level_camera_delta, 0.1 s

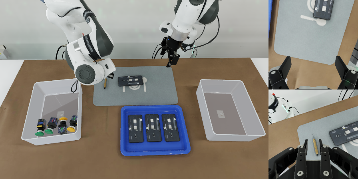R -154 712 624, 2 73 68, 96 17 -21, 30. L 177 658 663, -17 98 1, -27 -6 96, 87. Camera 853, 2 81 58, 100 -2 0

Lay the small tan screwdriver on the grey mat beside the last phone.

R475471526484503507501 L500500500500500500501
